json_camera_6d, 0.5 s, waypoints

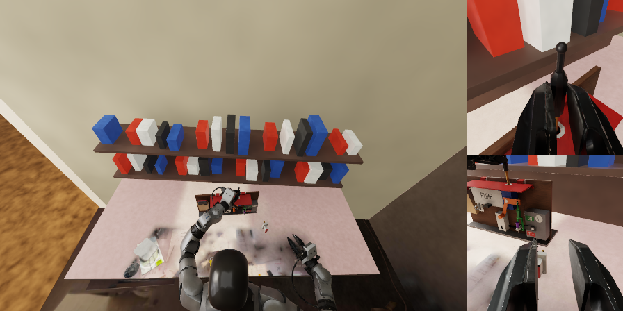R 267 379 811, -49 -61 62, 87 -33 37, 24. L 23 190 911, 60 -44 67, 79 48 -39, 12. Camera 1021, 3 -70 -72
{"right": {"position": [0.267, 0.379, 0.811], "rotation": [0.019, -0.723, -0.690, 0.870, -0.328, 0.368], "gripper": 0.024}, "left": {"position": [0.023, 0.190, 0.911], "rotation": [0.150, -0.757, -0.636, 0.788, 0.481, -0.386], "gripper": 0.012}}

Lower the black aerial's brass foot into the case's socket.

{"right": {"position": [0.267, 0.379, 0.811], "rotation": [0.019, -0.723, -0.691, 0.869, -0.330, 0.368], "gripper": 0.024}, "left": {"position": [0.024, 0.191, 0.912], "rotation": [0.155, -0.754, -0.639, 0.783, 0.488, -0.386], "gripper": 0.000}}
